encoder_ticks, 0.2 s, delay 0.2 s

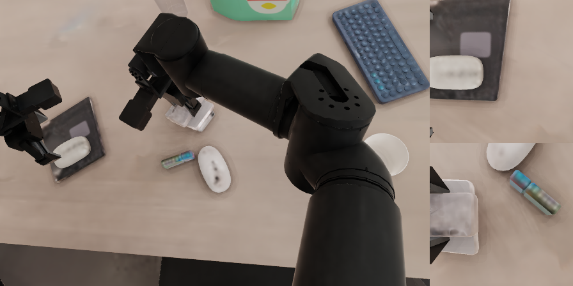R joints 118 -169 -99 -72 29 -3 84, 429 36 66, -6 -1 -100, 44 90 -4, 47. L joints -75 77 -89 -127 51 78 -23, 319 352 107, 0 1 -100, -84 -55 0, 107. Camera 156 -196 717, 26 22 -94, 9 -98 -20
3394,120,918,1227,2373,2015,3005,47,1199,2919,1032,608,2626,2931,1784,107

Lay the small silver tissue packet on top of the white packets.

3398,112,924,1254,2372,2002,2992,63,1199,2919,1032,608,2626,2931,1784,107
